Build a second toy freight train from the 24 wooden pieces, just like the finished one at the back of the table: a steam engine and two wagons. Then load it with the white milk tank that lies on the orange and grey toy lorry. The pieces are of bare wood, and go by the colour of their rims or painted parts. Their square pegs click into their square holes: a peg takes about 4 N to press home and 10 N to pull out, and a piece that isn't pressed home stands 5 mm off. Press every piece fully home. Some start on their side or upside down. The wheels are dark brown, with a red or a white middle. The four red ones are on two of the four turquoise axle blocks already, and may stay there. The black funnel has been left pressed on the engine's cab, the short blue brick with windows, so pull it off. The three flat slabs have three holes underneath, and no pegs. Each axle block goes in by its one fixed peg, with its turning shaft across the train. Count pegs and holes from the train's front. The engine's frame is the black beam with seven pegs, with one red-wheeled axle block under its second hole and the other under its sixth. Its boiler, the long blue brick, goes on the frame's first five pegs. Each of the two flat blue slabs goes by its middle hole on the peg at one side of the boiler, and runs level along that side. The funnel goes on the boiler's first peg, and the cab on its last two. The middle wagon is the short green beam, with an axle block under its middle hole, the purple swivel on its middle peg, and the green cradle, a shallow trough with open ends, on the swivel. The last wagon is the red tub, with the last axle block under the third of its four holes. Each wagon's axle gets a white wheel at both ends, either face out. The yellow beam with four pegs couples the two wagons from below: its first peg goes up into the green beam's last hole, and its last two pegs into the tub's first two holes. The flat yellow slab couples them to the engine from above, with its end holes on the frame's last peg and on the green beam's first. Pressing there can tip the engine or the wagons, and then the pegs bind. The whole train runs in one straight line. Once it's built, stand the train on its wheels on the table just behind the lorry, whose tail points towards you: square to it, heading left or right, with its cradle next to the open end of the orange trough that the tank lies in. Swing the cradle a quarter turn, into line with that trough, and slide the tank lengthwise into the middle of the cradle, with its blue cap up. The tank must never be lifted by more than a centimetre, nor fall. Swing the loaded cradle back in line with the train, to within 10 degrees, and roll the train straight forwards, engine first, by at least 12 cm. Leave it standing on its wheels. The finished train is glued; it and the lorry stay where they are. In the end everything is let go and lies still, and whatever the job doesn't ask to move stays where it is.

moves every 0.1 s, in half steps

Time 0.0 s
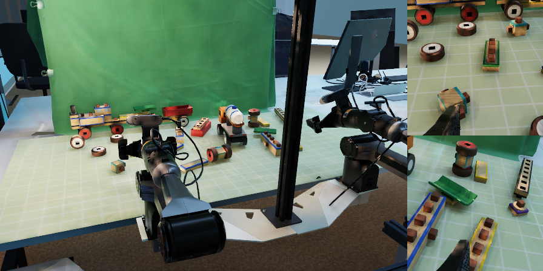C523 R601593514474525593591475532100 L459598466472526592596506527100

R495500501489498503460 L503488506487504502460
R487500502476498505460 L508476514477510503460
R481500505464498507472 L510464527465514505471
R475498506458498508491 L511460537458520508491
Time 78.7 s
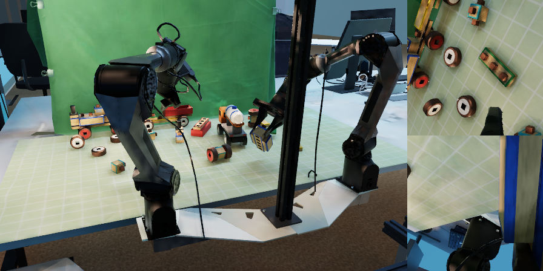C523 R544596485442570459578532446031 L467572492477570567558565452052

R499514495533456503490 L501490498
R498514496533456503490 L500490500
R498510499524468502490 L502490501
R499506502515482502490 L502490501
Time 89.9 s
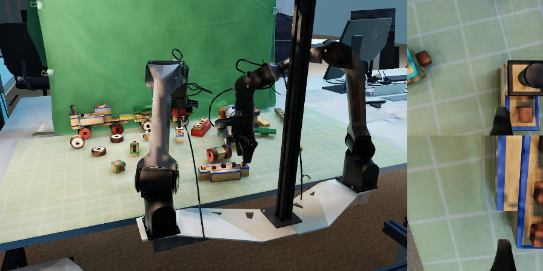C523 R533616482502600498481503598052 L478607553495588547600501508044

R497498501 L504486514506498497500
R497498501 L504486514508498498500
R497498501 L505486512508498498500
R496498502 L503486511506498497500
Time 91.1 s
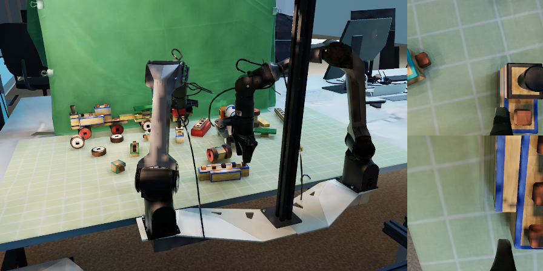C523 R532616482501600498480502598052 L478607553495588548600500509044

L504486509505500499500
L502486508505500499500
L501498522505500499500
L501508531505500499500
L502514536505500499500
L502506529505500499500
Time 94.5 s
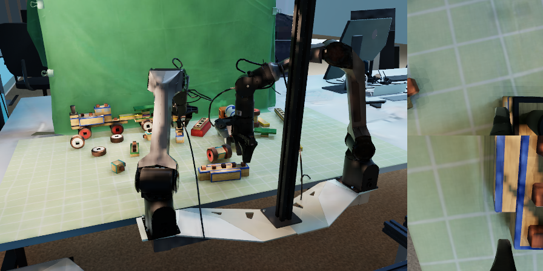C523 R532616482501600498480502598052 L477615560496587549600500509044

L501490503
L500490504
L500490504
L501490503
L501490503
L500490504
L500492504
L501492503
L501490503503500499464
L500490504503500499464
L501492503503500499477
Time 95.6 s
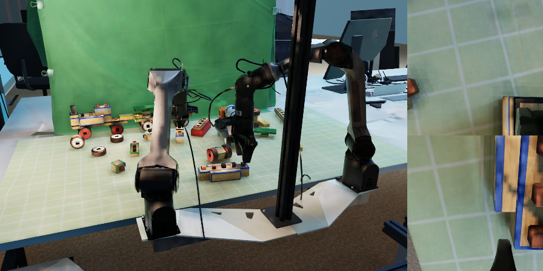C523 R532616482501600498480502598052 L477615560496587549600500509017

L501490503503500499491
L501490503503500499491
L501490503503500499491
L501492503
L501490503
L501492503
L502492504
L502492504
L502492504
L501492503
L501492503
L501492503
L502492504
L501492503
L501492503
L501492503
L503468502
L503444502
L524432491503496490490
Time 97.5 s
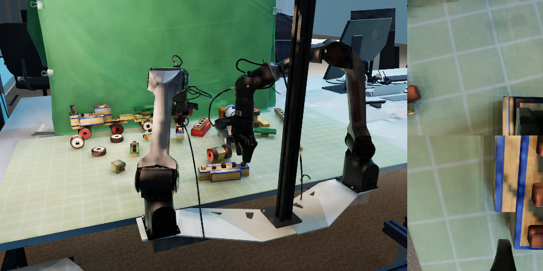C523 R532616482501600498480502598052 L478610561496586551599499510017

L544430477503494483490
L542450476503494483490
L556462468501490478490
L565470459500488472490
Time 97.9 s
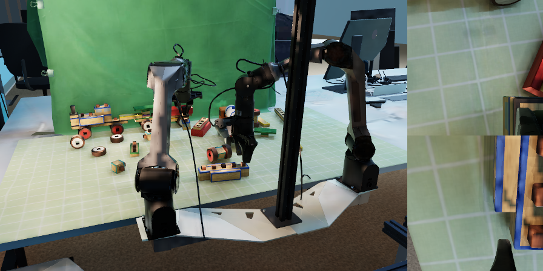C523 R532616482501600498480502598052 L484601559502584554598489514017

L568472459501486470490
L572464456503486467490
L570460455504486465490
L564464458503486467490
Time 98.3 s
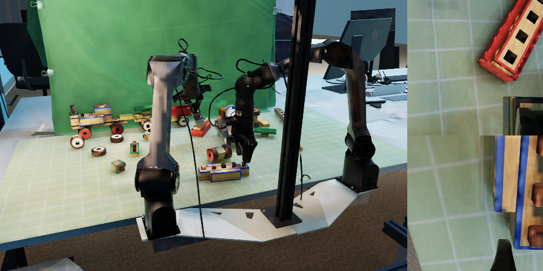C523 R532616482501600498480502598052 L494594552512582556594472521017

L564464454503486467490
L566464450502486464490
L559468454500486468490
L559466451500486465490
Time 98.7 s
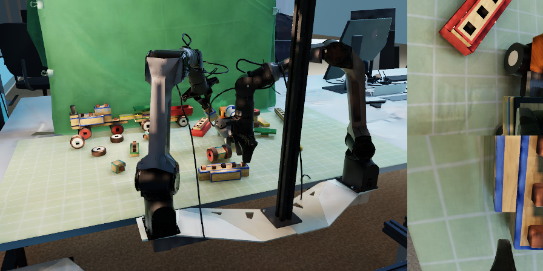C523 R532616482501600498480502598052 L504588545521578559585456528017

L557466445498484464490
L550472450499486467490
L549470448497486466490
L550470441496486463490
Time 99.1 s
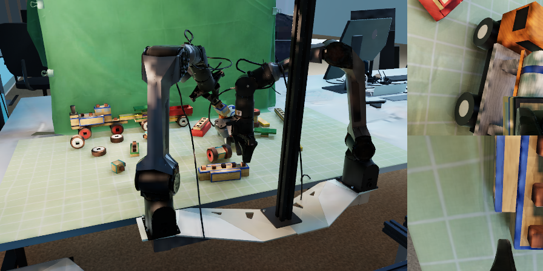C523 R532616482501600498480502598052 L510583538529574561575443534017

L544476449498488468490
L544474445495486465490
L542474439494486462490
L535480448495488469490
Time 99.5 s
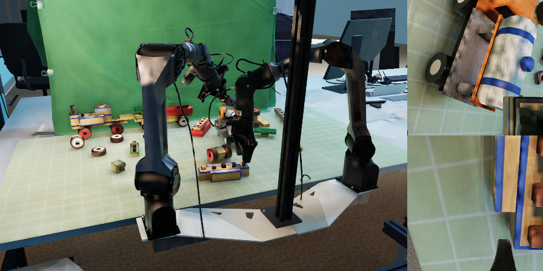C523 R532616482501600498480502598052 L518577528538568562558430541017

L535478444491488467490
L537478436490486462490
L530484448492488470490
L529484443491488467490
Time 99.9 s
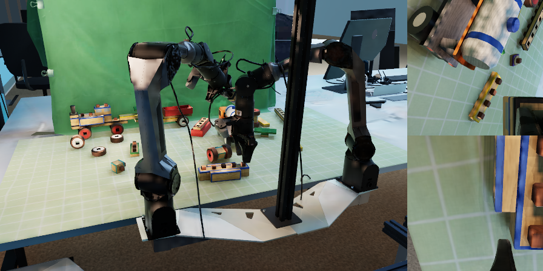C523 R532616482501600498480502598052 L522573520545563563544423547017

L528482435489486463490
L528482424484484456490
L528482419482484452490
L523486421482484452490
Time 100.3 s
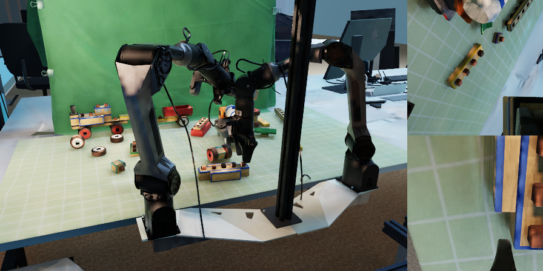C523 R532616482501600498480502598052 L527569508554556563519419556017

L517494447486488469490
L509500473491494483490
L505504491497498494490
L503506495
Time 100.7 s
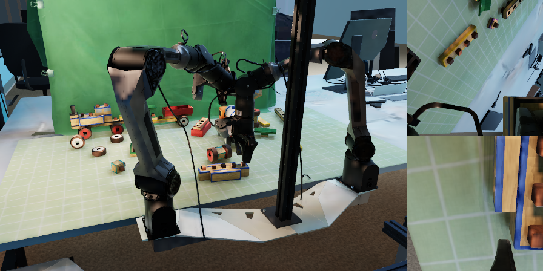C523 R532616482501600498480502598052 L528567503557553563508420559017

L502506497
L502506497
L502506497
L502506497
L502508497
L502506497
L502506497
L502508497
L502506497
L502506497
L501502498
L500500500
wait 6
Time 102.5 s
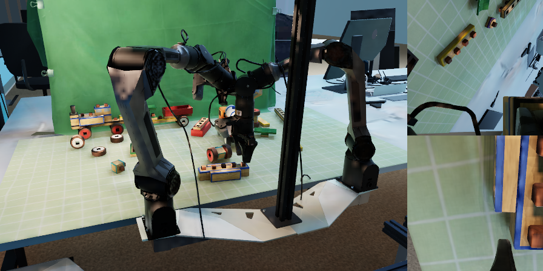C523 R532616482501600498480502598052 L528567503557552564508420559017

hold
hold
hold
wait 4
R501480498498496511500
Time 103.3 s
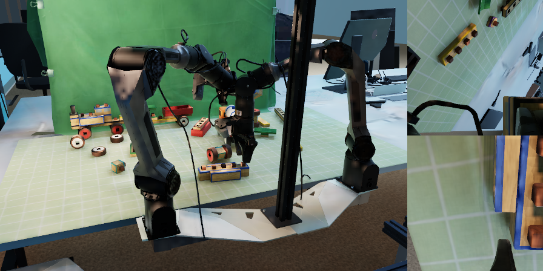C523 R532615482500600498480502598052 L528567503557552563508420559017

R499462497494490522500
R502444492493484533500
R504462493493488524500
R504484493496494511500
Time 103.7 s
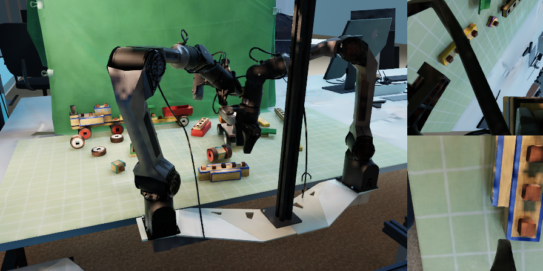C523 R532607482486599496472500596052 L528567503557552563508420559017

R503500495
R505506496
R505508496
R505506496
R505506496
R505508496
R505508496
R505506496
R505506496
R505508496
R505506496
R505506496
R505508496
R505508496
R505506496
R505506496
R505508496
R505508496
R505506496
R505506496
R505508496
R505508496
R505506496
R505506496
R505506496
R505508496
R505506496
R504506498
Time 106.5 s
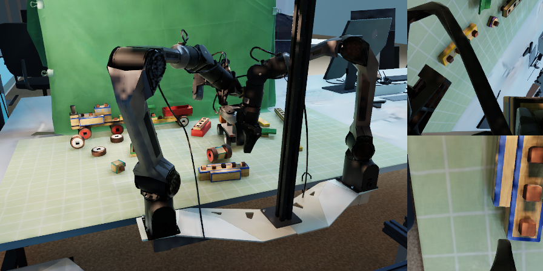C523 R532607481485599496472500596052 L529567503557552563508420559017

R504506498
R504506498
R504504498
R504504498
R503504499
R501504498
R502504497
R502504497
R502504497
R502504497
R502504497 L488486512
R503504499 L477472524
L470462531
L470460531
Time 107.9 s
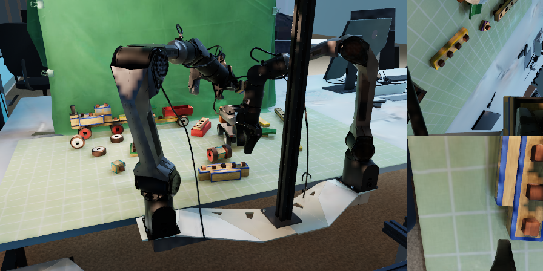C523 R532608481486599495472501596052 L525563507557552564507420559017

L474462529
L474462529
L483476518
L492490507
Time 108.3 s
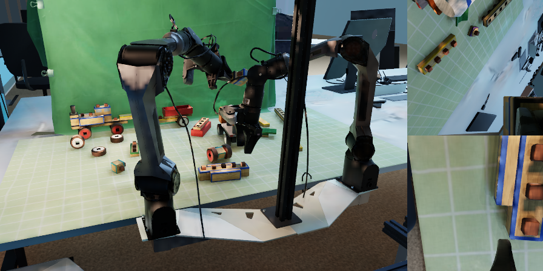C523 R532608481486599495472501596052 L521557512557552564507420559017

hold
hold
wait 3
L500500500
hold
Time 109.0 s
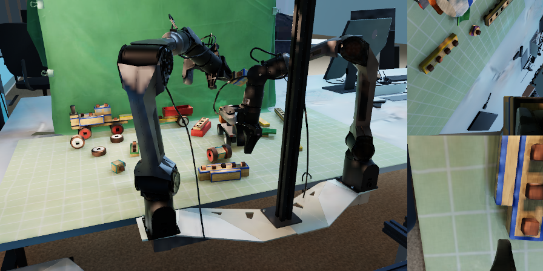C523 R532608481486599495472501596052 L521557512557552563508420559017

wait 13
R523484511499510506500
R545470522498522511500
R543468521498520511500
R548464521499526513500
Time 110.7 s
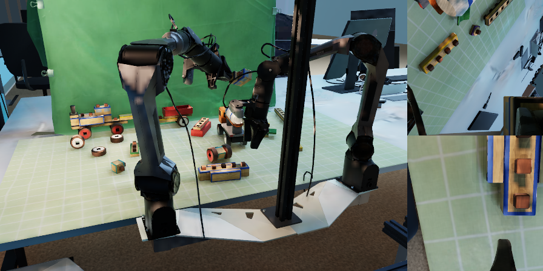C523 R538604484481598496480500598052 L521557512557552563508420559017

R557464522498530515500
R557468522498530515500
R555464529500534516500
R554460538501538519500
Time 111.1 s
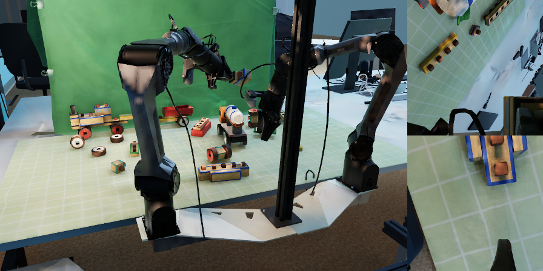C523 R548599488472596500497499600052 L521557512557552563508420559017

R537470531501530514500
R531468539504532514500
R528462551505536515500
R522466545505530512500
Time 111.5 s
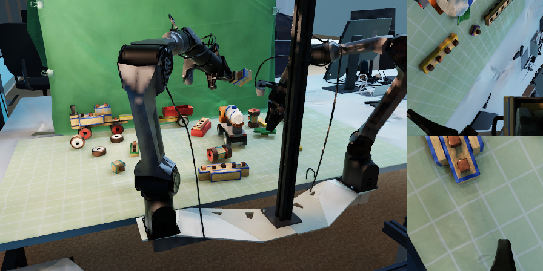C523 R554593495465594507516498599052 L521557512557552563508420559017

R523462553507530511500
R524458558510532511500
R522460554510530511500
R526452559512532512500
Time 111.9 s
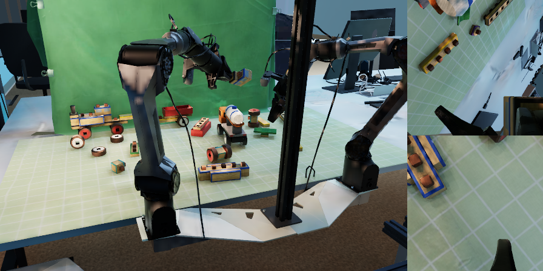C523 R557588503462591516532497595052 L521557512557552563508420559017

R533448563512534512500
R530452557510530511500
R536450553513532510500
R543448553513534510500
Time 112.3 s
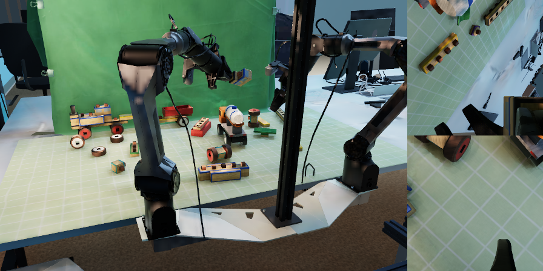C523 R562582512460587528549494587052 L521557512557552563508420559017

R540452546511530509500
R546450545511532509500
R550450545512534507500
R537462531509524505500
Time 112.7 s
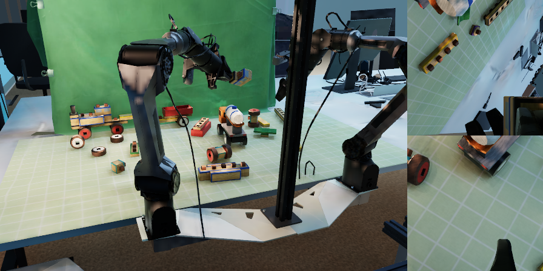C523 R568576518461584538562493578052 L521557512557552563508420559017

R522474518506514501500
R510486506 L504500470493496489490
R505490503 L507498440487494479490
R505492503 L505500443487494479490
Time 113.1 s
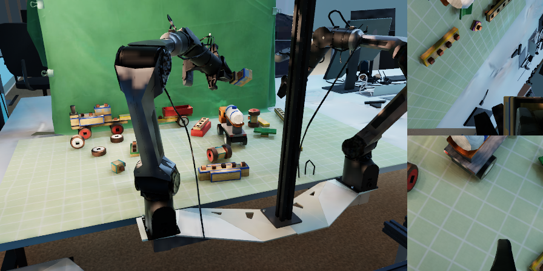C523 R570574520463583542566492574052 L521557508559551563502422562017

R503492502 L506502434485494475490
R503492502 L508506423481494473490
R504492500 L507508428481496473490
R504492500 L507512421478494471490
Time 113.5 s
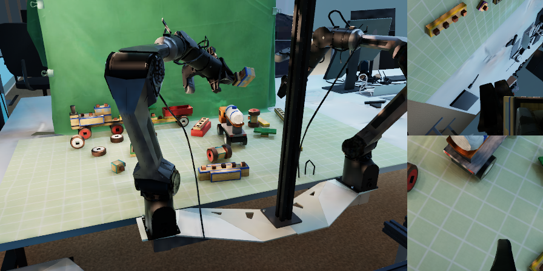C523 R570574520463583542567492574052 L522556497564548561489428568017

R503492502 L505516415477494468490
R503492502 L504516426478494474490
R503492502 L506518427478496474490
R503492502 L505520424477496473490
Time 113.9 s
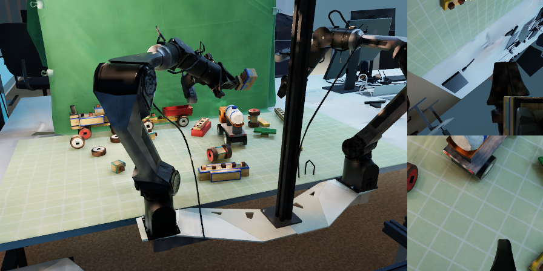C523 R570573520463583542567492574052 L522558486568544558477437574017

R503492502 L505518443483498478490
R503492499 L504512465489498487490
R489496487502488501500 L504508486494500494490
R476498474501474503500 L502506492
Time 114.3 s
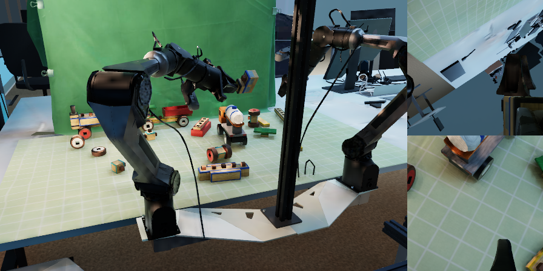C523 R570572520463582543565491575052 L522559481571542557472443577017

R464498463504460505500 L501506494
R454500455503452506500 L501508494
R452500451505450507500 L500508496
R450498450508450509500 L501508494
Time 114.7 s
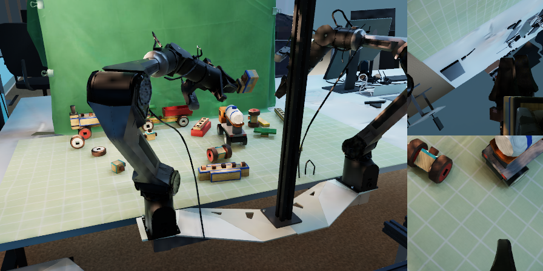C523 R564572514451581534545490589052 L522559481571542557472443577017

R452494451510452511500 L501508494
R452492451511452513500 L500508496
R454488452513454514500 L500508496
R455486450514454515500 L499508495
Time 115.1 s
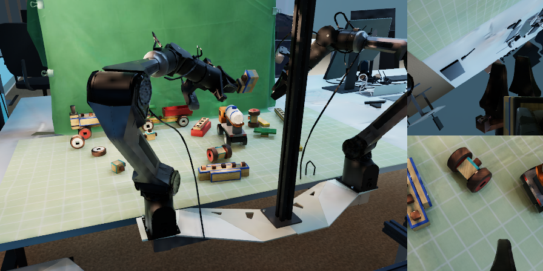C523 R557570506439576524522487597052 L522559481571542557472443577017

R457484452517456519500 L499508495
R459482451517456519500 L501508494
R463480453518456520500 L501508494
R463478453520458521500 L500508496
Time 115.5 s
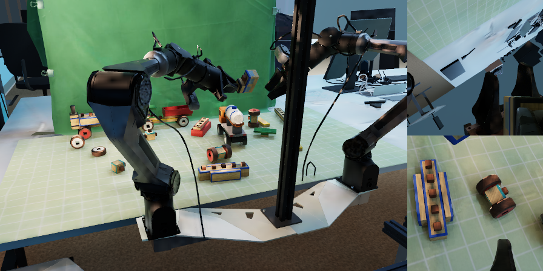C523 R552568499428568514499478598052 L522559481571542557472443577017

R464474454522460522500 L499508495
R466472455521462524500 L499508495
R468470456523464525500 L499508495
R470472460523466525500 L499508495
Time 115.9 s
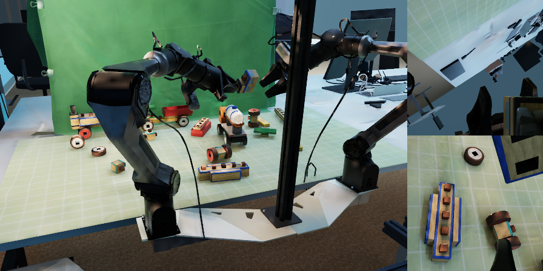C523 R547563492419558505481465592052 L522559481571542556472443577017

R479480472517476519500 L499508495
R484480477513480517500 L500506496
R485482478512484516500 L499504497
R487482479512486516500
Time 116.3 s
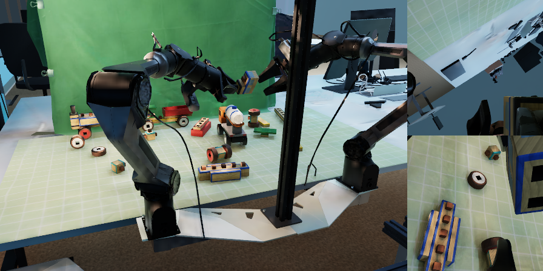C523 R544560488413550500474455586052 L522559480571542556471444578017

R488484481511488513500
R491490488506492510500
R492492491506492510500
R493492489506492510500
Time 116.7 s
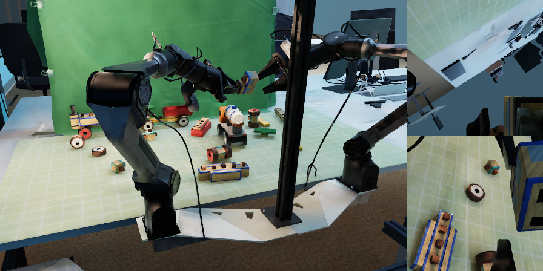C523 R543558486411546497472449581052 L522559480571542556472444578017

R491490488507492511500
R492488486507492511500
R493492492504494509500
R496496495501498505500
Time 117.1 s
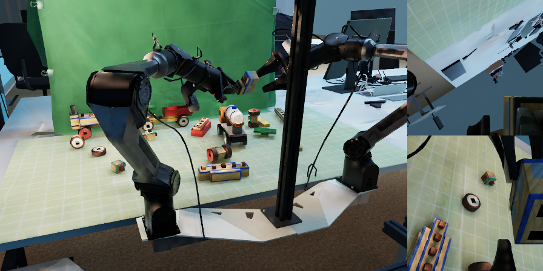C523 R542556484409542496471444578052 L522559480571542556472444578017

R498500496
hold
hold
hold
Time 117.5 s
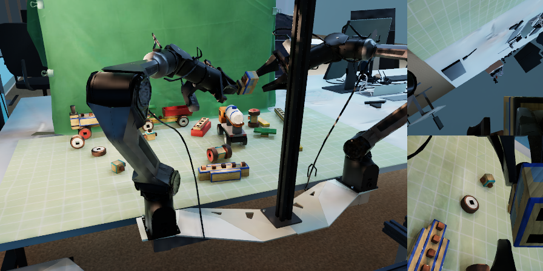C523 R542556484409541496471443577052 L522559480571542556472444578017

hold
hold
hold
hold
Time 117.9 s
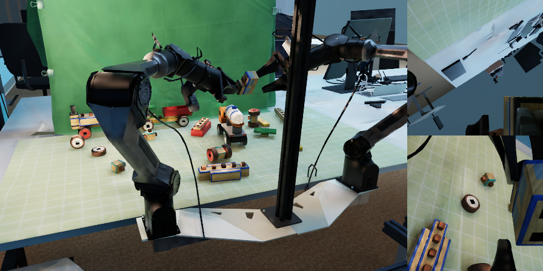C523 R542556484409541496471444578052 L522559480571542556472444578017

hold
hold
hold
hold
R486506501
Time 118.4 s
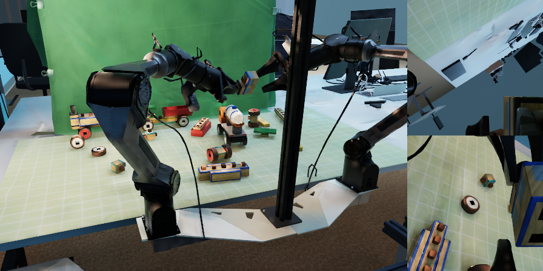C523 R542556484409541496471444578052 L522559480571542556472444578017

R475510499499500502500
R469514501
R470516503
R474516505
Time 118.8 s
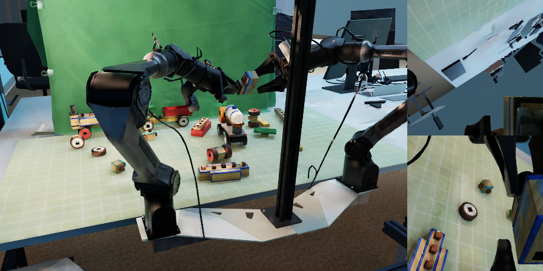C523 R538556483408539496473443578052 L522559480571542556472444578017

R476514505
R479514504
R484512504
R485512503
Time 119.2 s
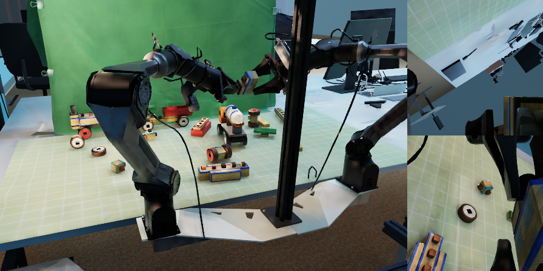C523 R535558483408538496473444578052 L522559480571542556472444578017

R485514503
R485512503
R489510503
R494508503
